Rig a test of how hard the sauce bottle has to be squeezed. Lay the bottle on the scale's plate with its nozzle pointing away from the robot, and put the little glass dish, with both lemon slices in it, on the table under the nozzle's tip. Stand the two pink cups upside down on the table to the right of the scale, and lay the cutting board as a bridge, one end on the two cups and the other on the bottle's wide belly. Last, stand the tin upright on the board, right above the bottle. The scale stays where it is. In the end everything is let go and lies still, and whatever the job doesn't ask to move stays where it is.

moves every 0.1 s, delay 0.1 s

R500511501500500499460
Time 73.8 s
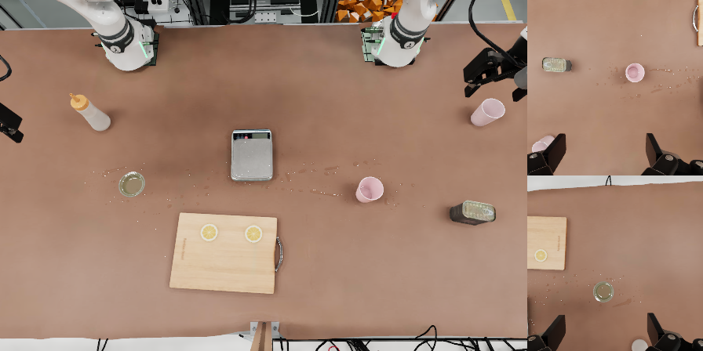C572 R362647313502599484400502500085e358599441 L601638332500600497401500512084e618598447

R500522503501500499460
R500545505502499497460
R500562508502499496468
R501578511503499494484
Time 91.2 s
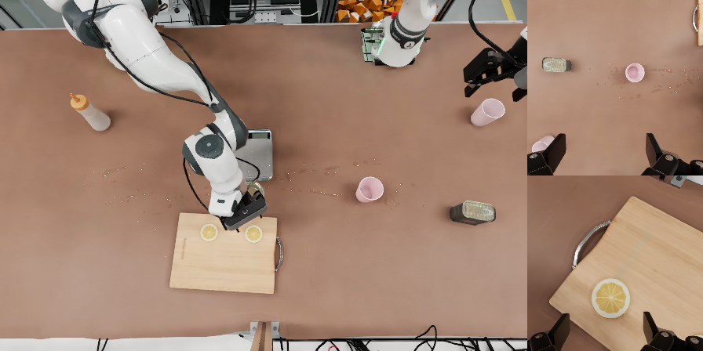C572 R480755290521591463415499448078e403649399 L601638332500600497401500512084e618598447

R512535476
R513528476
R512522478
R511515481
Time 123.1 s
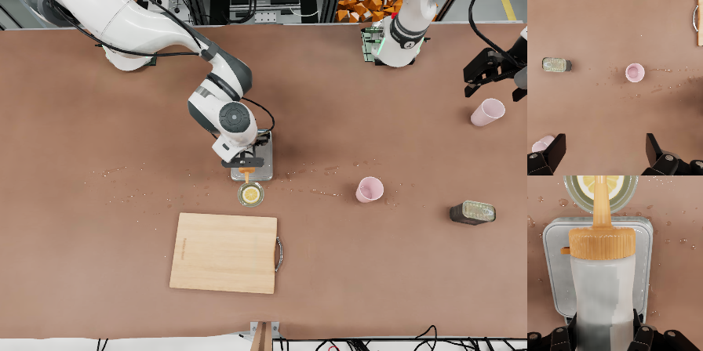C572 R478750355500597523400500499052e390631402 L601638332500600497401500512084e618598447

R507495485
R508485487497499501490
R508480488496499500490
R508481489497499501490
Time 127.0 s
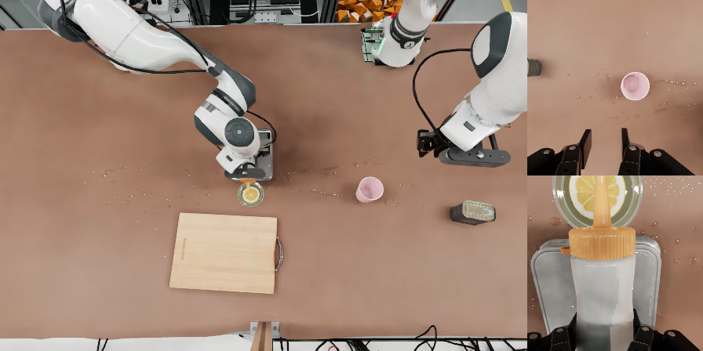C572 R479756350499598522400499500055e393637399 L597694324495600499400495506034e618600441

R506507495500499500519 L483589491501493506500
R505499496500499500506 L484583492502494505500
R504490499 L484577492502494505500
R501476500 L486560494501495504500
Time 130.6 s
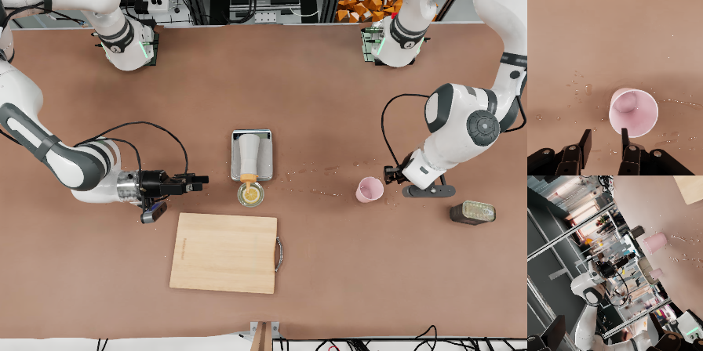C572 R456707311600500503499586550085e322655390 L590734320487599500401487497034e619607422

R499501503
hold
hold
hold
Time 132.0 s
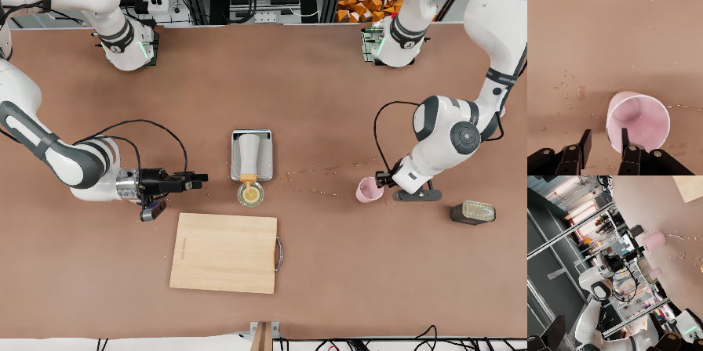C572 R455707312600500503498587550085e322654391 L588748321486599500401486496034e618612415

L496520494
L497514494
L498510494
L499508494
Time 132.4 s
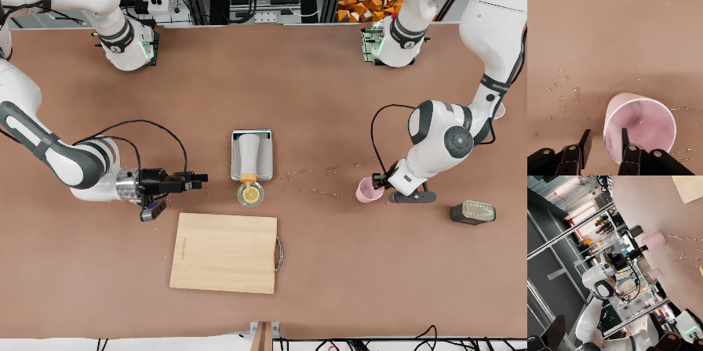C572 R455707312600501503498586550085e322654391 L587752321485599500401485496034e618614412

L499507494
L499507494
L499507494
L500507494500501497465
L500506494500501498465
L501504494500500498466
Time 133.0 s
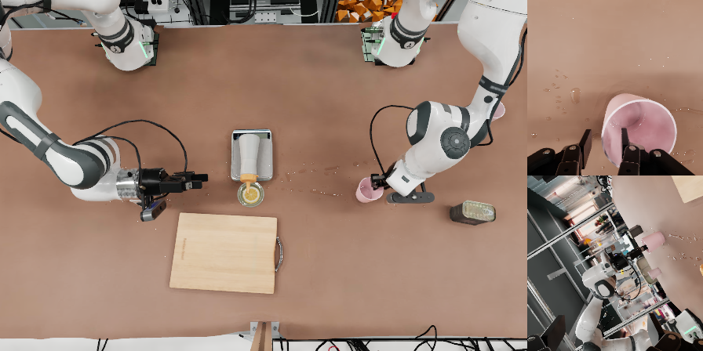C572 R455707312600501503498586550085e322654391 L587753321487599500401487497026e618614412

L501502496500500499481
L502500498500500500494
L502501501500500500494
L501501502500500500494
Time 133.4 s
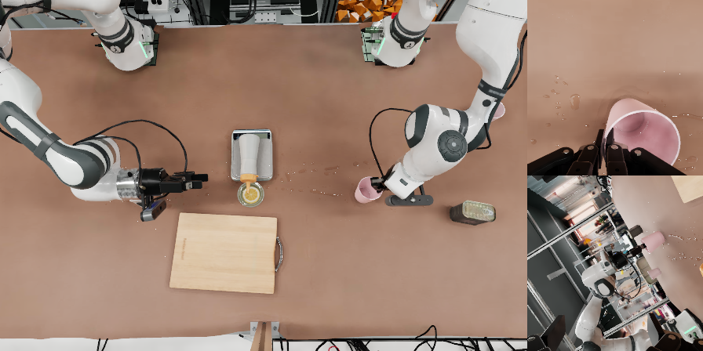C572 R455707312600501503498586550085e322654391 L587754319488599500401488497006e617615411

L501501502
L501501502
L501501502
L501500502
L501500502
L501500502
L501492502
L501484502
L497468502500500502494
L493453502500500503494
L470447502500500513494
L446446502501500523494
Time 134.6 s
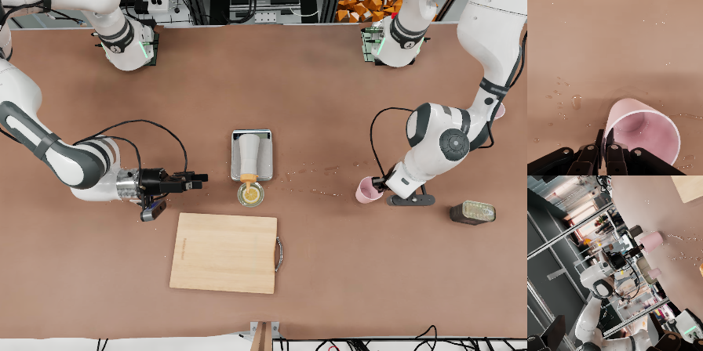C572 R455707312600501503498586550085e322654391 L586750318487599499401487496006e618614412

L425452502500501533494
L416460501500503537494
L413465499500503539494
L411468496499502540494
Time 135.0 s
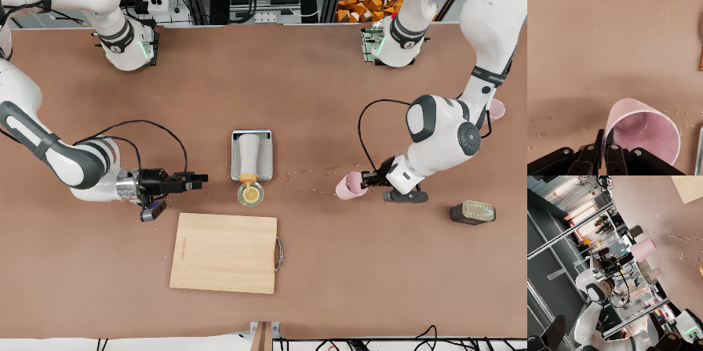C572 R455707312600501503498586550085e322654391 L567739319460592498408460496006e619612414

L409469493499502541494
L407469490499502542494
L406468487498501542494
L406465485498501543494
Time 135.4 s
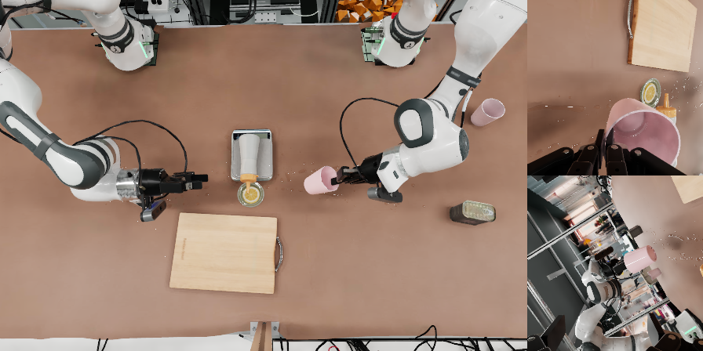C572 R455707312600501503498586550085e322654391 L539733320428569499431428497005e623618408

L406463483498500544494
L407461482498500545494
L408459480497499545494
L409457479497498546494
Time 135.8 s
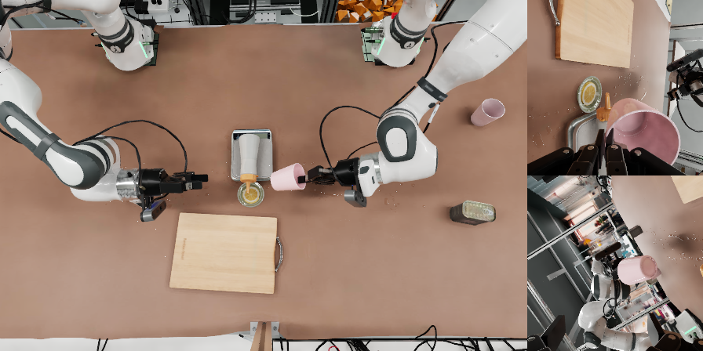C572 R455707312600501503498586550085e322654391 L512728320408539501461408498005e626631397

L416457477497497544494
L421458476498496542494
L438463475498495534494
L451466476498494527494
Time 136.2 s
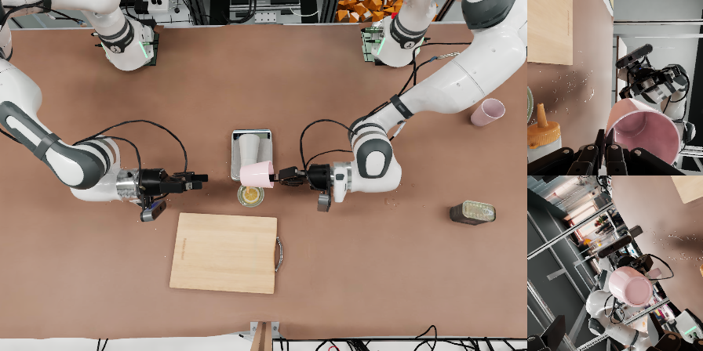C572 R455707312600501503498586550085e322654391 L490723319400504502496400498005e626650386

L470468477498494519494
L484467479498495514494
L493467481497495510494
L497467484497495508494
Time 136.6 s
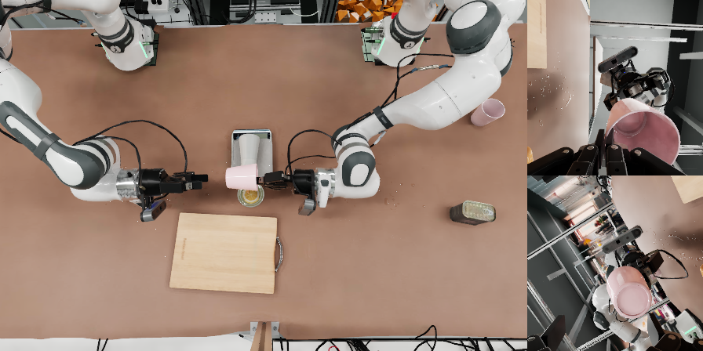C572 R455707312600501503498586550085e322654391 L483723317400494501505400497005e622660383

L497469486497496507494
L497470488497496507494
L498475491498497506494
L500484494499498504494
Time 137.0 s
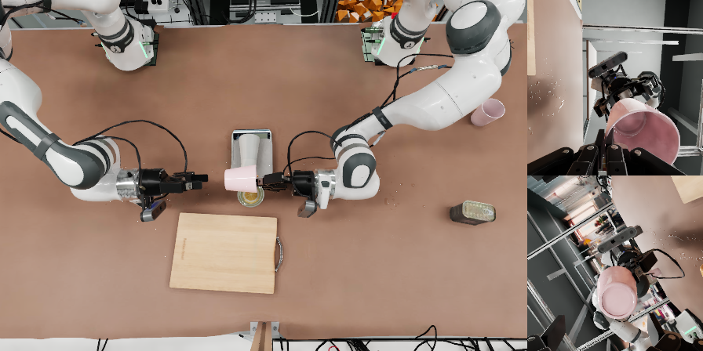C572 R455707312600501503498586550085e322654391 L482718314400490499510400499005e622660383

L502492498
L503498500
L503500501
L502501502
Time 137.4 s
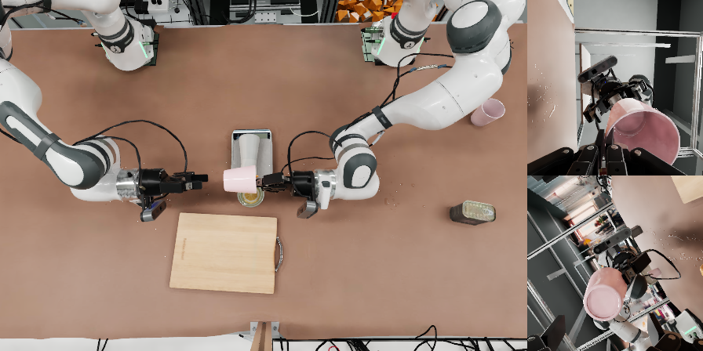C572 R455707312600501503498586550085e322654391 L482715312401487497513401500005e622660383

L501501503
L500501503
L500501504
L500501504
L500501503
L500501502
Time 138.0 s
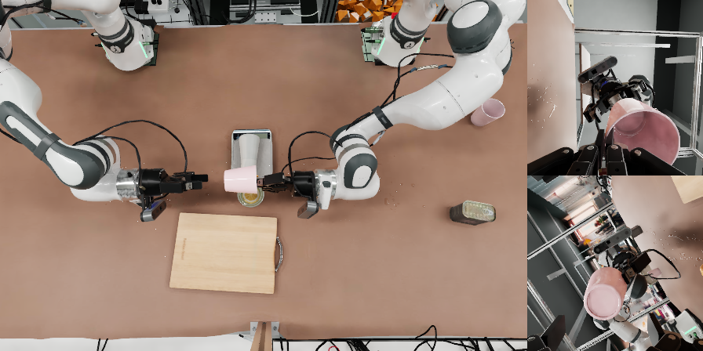C572 R455707312600501503498586550085e322654391 L482715313401487497513401500005e623660383

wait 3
R511497500
R522495501
R536494501
R546493499
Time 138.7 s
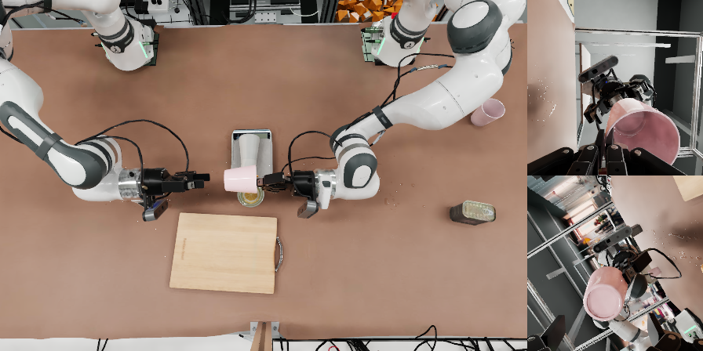C572 R459707313600501504497586550085e325654390 L482716313401487497513401500005e623660383

R544495497
R538496496
R527498494
R519498492501503498500
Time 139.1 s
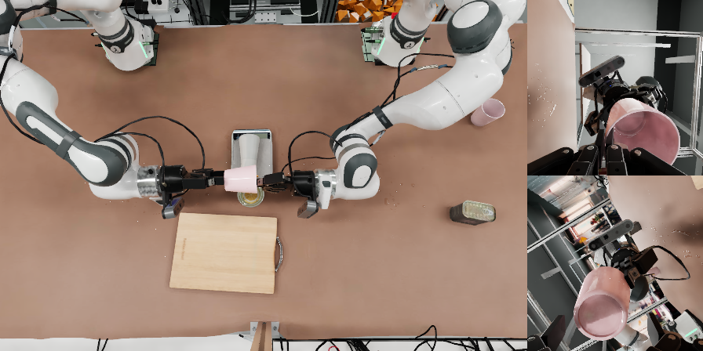C572 R471706314600503505495587550085e331653387 L482716313401487497513401500005e623660383

R510498492501503497500
R505499492501503497500
R502499493501503497500
R501499493501503497500
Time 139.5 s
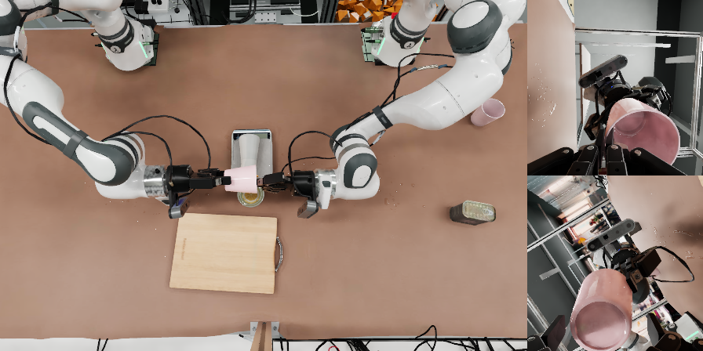C572 R474706314600504505494587549085e333654386 L482715313401487497513401500005e623660383

R501499493501503497500
R501499494501503497500
R501499495501502497460
R501498496500501497460
R500498498500501498460
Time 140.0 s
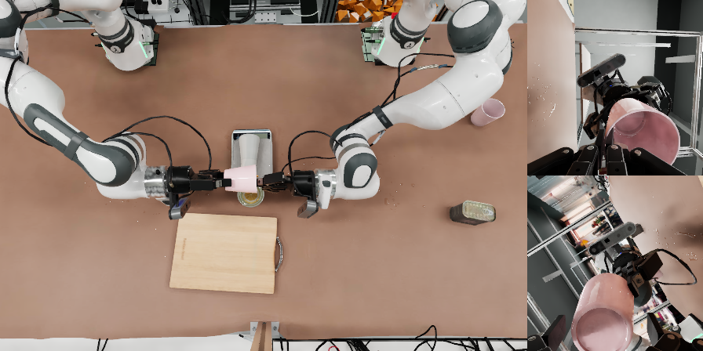C572 R475706313600502503497586551067e333655386 L482715313401487497513401500005e623660383

R499499499499500499460
R499499500498500500460
R498499501498500500460
R498499501498500500460
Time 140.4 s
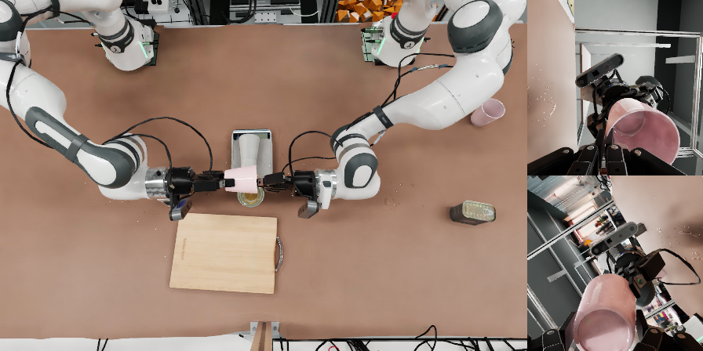C572 R475706312600500503498586552064e333657385 L482715313401488497512401500005e623660383

R498499501
R498500501 L499501501
R498500501 L499502501
R498500501 L499502502
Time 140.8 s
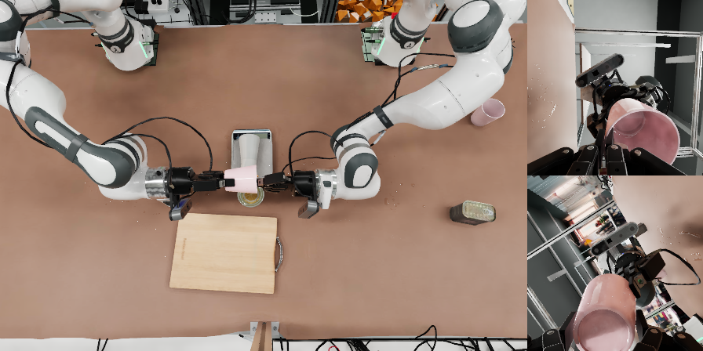C572 R475705312600500503498586551064e333657385 L482715313401488497512401500005e623660383

R498500501 L499502502
R498500501 L499502502
R498500501 L499502502500500500524
L499501501500500500524
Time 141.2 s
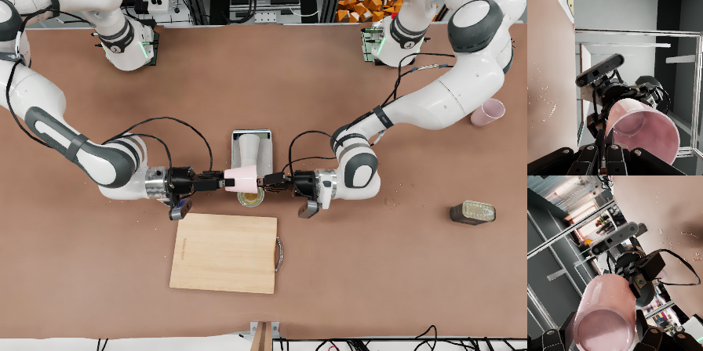C572 R475706312600500503498586550064e333657385 L482715313401488497512401500005e623660383

L499501501500500500524
L500500498500500500514
R503501505 L501499495
R505502506 L501498494
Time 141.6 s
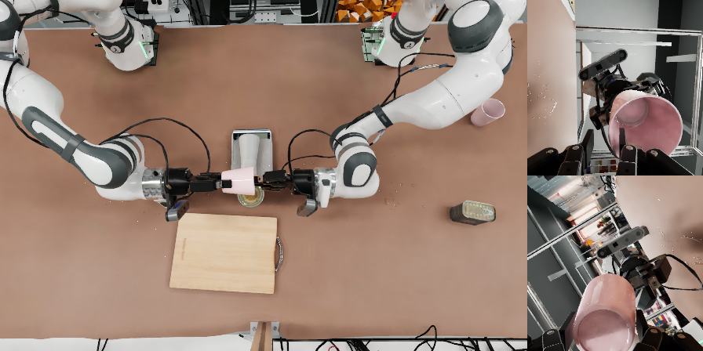C572 R473705311600500501499587549064e332657386 L482716314401488498512401499030e623660383

R505502505 L501498494
R504501503 L501498494
R503501501 L501498495
R502500499 L500499496
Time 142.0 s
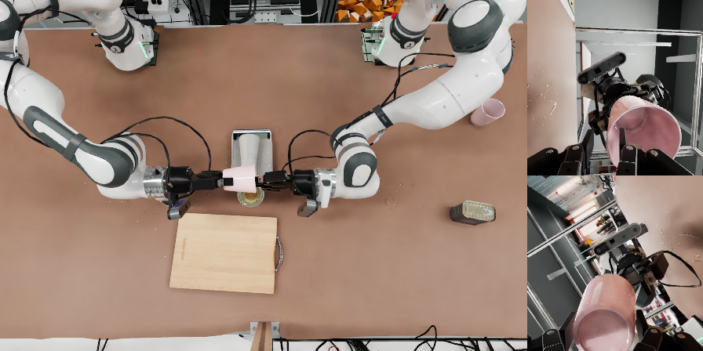C572 R474705313600500502499587549064e332657386 L482715313401488498512401500030e623660383

R502500499
hold
R501500498
R491500498500500501490 L508502501
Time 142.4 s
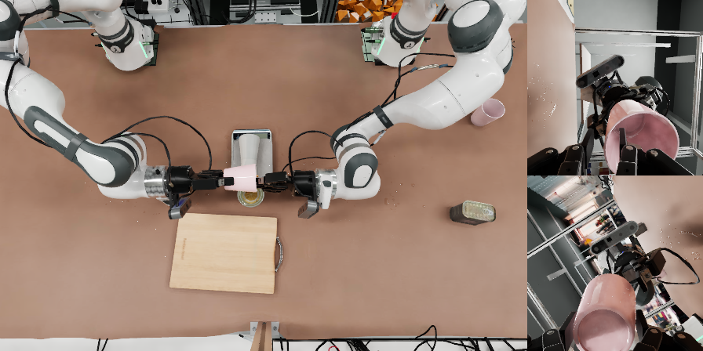C572 R474705313600500503498586550064e332657386 L482715313401488497512401500030e623660383

R482500498500500502490 L518502501
R483501503499500509490 L531502502
R485502509499500517490 L543501504
R497504518499499527490 L557502514500501496505
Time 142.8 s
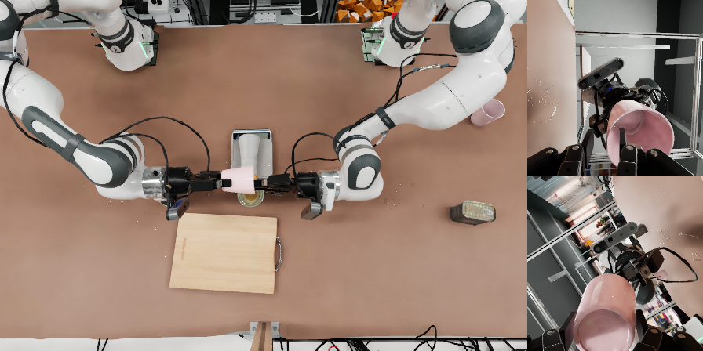C572 R473705312600501501498586551064e332655386 L486716311401487496513401500030e625659383

R508506526498498536490 L567504523500502491505
R512509528497497543490 L577506536501504484505
R511513525496497546490 L583506547501505479500
R501518520496498547490 L588508553502506474500
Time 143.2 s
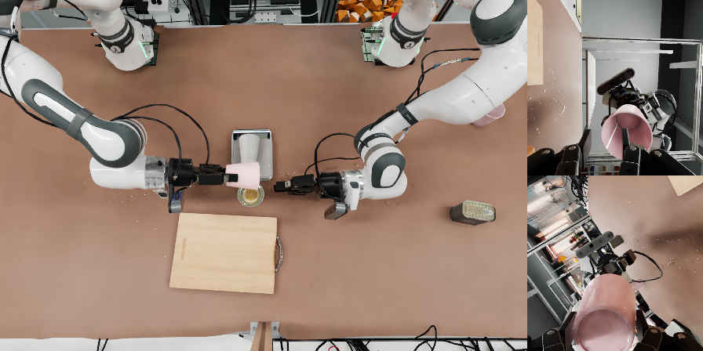C572 R478706318595531504472580552064e341639392 L506717312400495494505400499035e636649389

R491520515495499546490 L590509557503506472500
R477523515495500545490 L590511558504506471500
R467525517495500543490 L590511558504505471500
R454528528496500542490 L589512557504505471500
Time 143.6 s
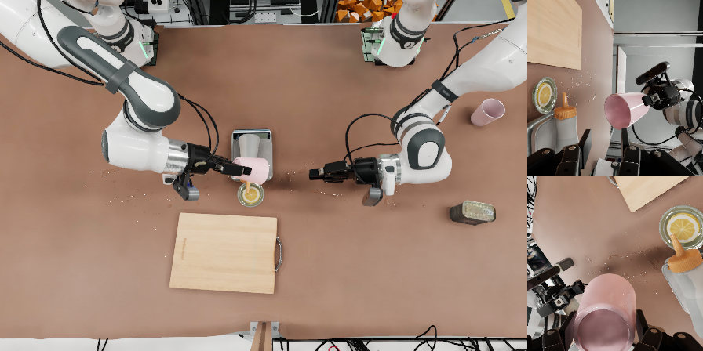C572 R479712323577563504443565550064e358623400 L528719321401515497485401498035e643631400

R443531537496500541490 L589512556504505471500
R432531547497500538490 L588511554505504471500
R425529554497501535490 L588510553505504472500
R420524559497501531490 L588509552505504472500
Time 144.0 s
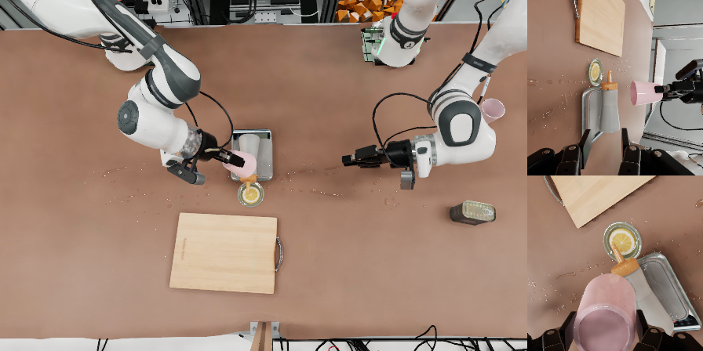C572 R470723334549587504423541548064e369614412 L554722333408540501460408496035e640614417

R417520561497501528490 L588509552504504472500
R416516563496500525490 L587509550504503473500
R416513563496500523490 L586509550505503473500
R416511563496500522490 L586508550505503473500
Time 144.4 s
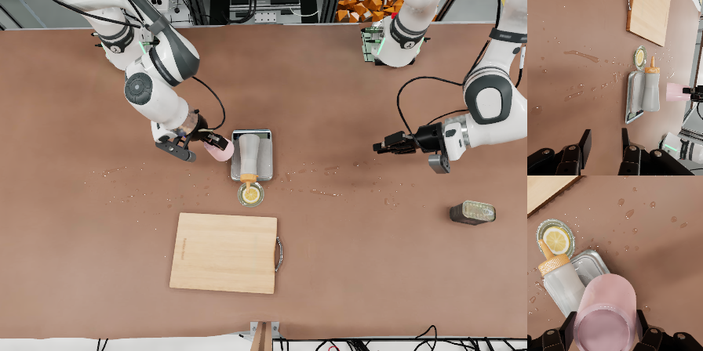C572 R452732352527596504415522548064e370606425 L580724344422562504438422495035e632604431

R416509562495501521490 L586508549505503473500
R422509556495501520490 L586507549505502474500
R428510552495500518490 L585507548505502474500
R444515537495500514490 L585507549505502475500
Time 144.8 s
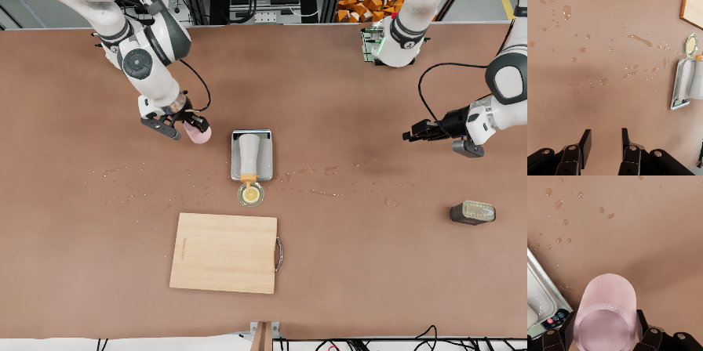C572 R433739370510599505412507548064e371600440 L605727354440580508420440494035e625599442

R458520524494500510490 L585507548505502475500
R472521510495500507490 L585507547505502475500
R482522502496500505490 L585508546505502474500
R489514497498500503490 L585509544504502474500
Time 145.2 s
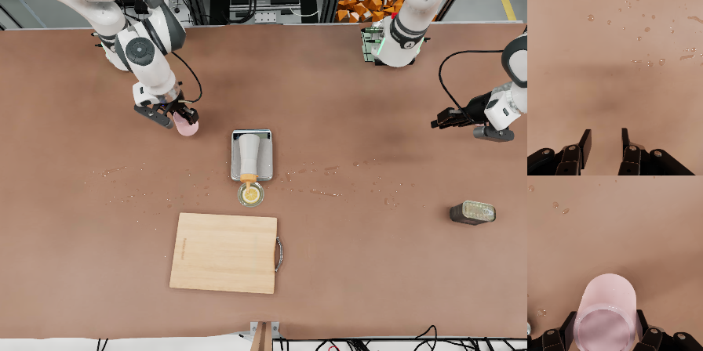C572 R422745380501600502412500548064e371599447 L631729366461591513408461494035e620598449

R494509495 L585509543504503474500
R495504494 L585509543504503474500
R494501492 L585508543504502474500
R494499492 L576507540503502477500
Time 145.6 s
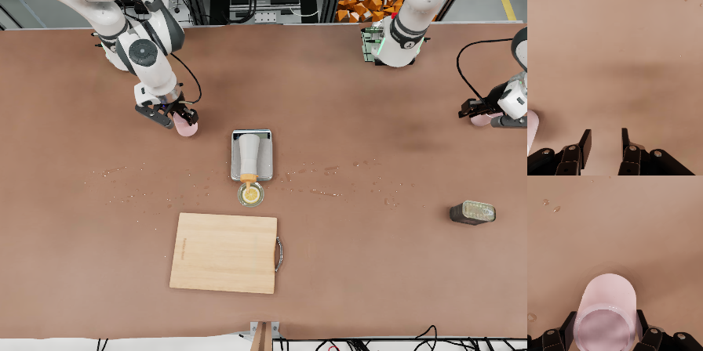C572 R421748381500600501412499548064e371599445 L660731378488598517401489495035e617597452

R495499492 L567506536503502479500
R496499493 L554505531503502483500
R498499495 L544504527503502485500
R500499497 L528503519502502490500
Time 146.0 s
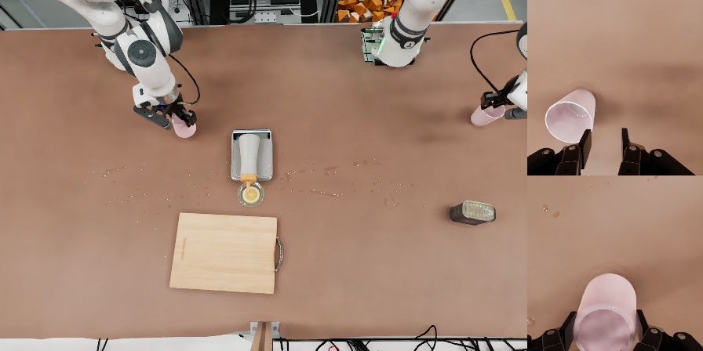C572 R419748379499600500412499548064e371599444 L678733386505598520400506496035e617597452

R502499498 L515502514502501493500
R502500499 L507501510501501495500
L504501509501501496500
L504501508501502497500
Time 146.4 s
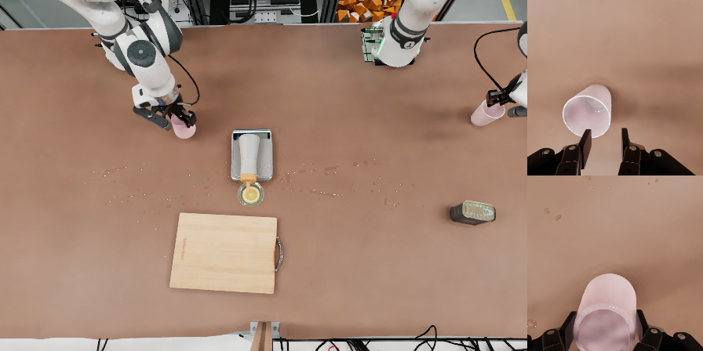C572 R420748378499600500412499548064e371599444 L681733387508598520401509495035e618597452

L503501509501502497500
L503501508501501497500
L502500506
L501499504
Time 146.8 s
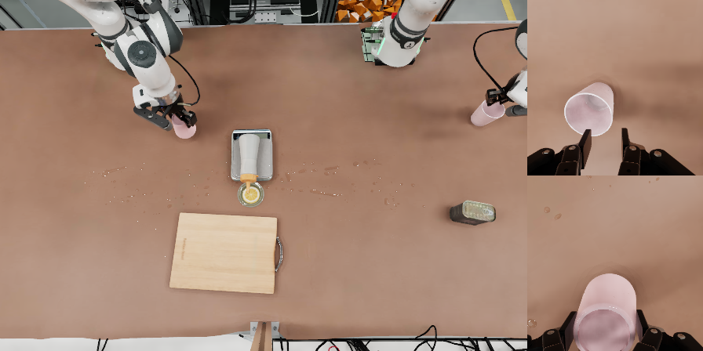C572 R420748378499600500412499548064e371599444 L681733389511597521401512497035e617597453

hold
hold
hold
L500501498
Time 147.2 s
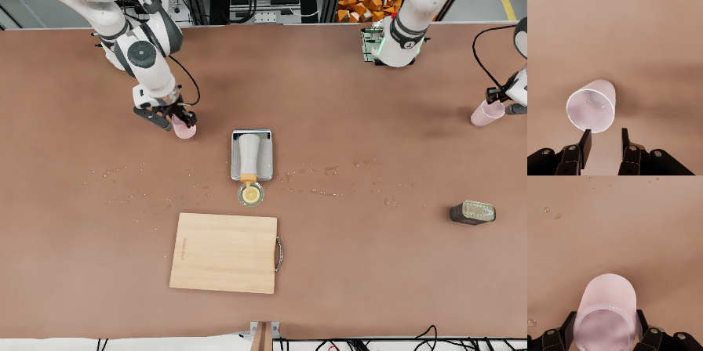C572 R420748378499600500412499548064e371600443 L682733390512597521401513497035e616597453

L500501498
L500501498
L500501498
L500501498
L500501498
L500501498
R500505500 L500510499
R500510499 L500518499
R500515499 L500531501
R502518499 L499543502
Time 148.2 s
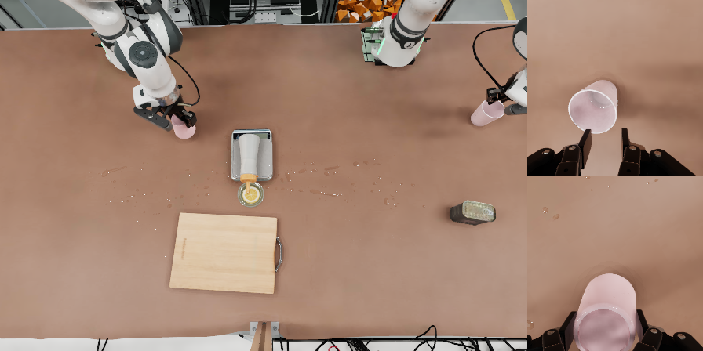C572 R419749379498600500412498548064e371600442 L682734390514597521401514497035e617597453

R503518498 L499549504500499503500
R503518498 L499550504500499504500
R503513498 L498542503500499504500
R503509498 L498534502500499504500
